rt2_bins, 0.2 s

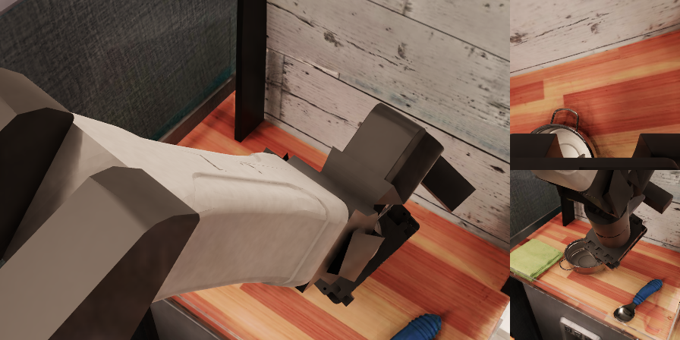R 295 10 19, 55 12 -83, -17 -95 -25, 23. Camera -5 -131 587, 49 37 -79, 60 -80 0

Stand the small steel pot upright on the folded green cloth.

0 128 128 127 129 127 128 170
